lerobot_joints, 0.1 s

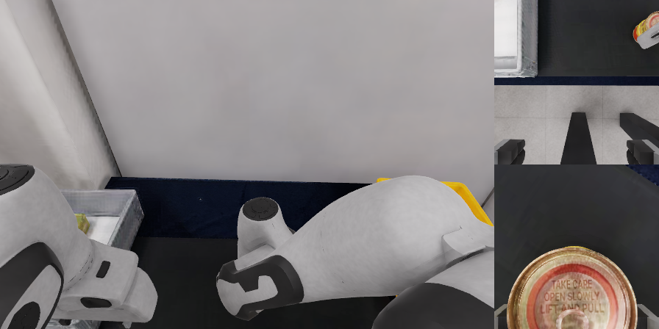R joints 16 34 10 -117 -10 153 43, 538 14 60, 4 3 -100, 57 -82 0, 72. L joints 0 -38 0 -158 1 120 45, 331 251 308, 0 1 -100, 0 -100 -1, 78. Camera 149 10 762, 77 4 -64, 4 -100 -1
{"right_j1.pos": 15.8, "right_j2.pos": 33.6, "right_j3.pos": 10.0, "right_j4.pos": -117.3, "right_j5.pos": -10.3, "right_j6.pos": 152.9, "right_j7.pos": 43.3, "right_grip.pos": 92, "left_j1.pos": 0.0, "left_j2.pos": -38.3, "left_j3.pos": 0.2, "left_j4.pos": -158.5, "left_j5.pos": 0.9, "left_j6.pos": 120.1, "left_j7.pos": 44.6, "left_grip.pos": 100}

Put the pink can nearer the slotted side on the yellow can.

{"right_j1.pos": 16.3, "right_j2.pos": 34.9, "right_j3.pos": 9.5, "right_j4.pos": -116.6, "right_j5.pos": -10.8, "right_j6.pos": 153.5, "right_j7.pos": 43.6, "right_grip.pos": 87, "left_j1.pos": 0.0, "left_j2.pos": -38.3, "left_j3.pos": 0.2, "left_j4.pos": -158.5, "left_j5.pos": 0.9, "left_j6.pos": 120.1, "left_j7.pos": 44.6, "left_grip.pos": 100}
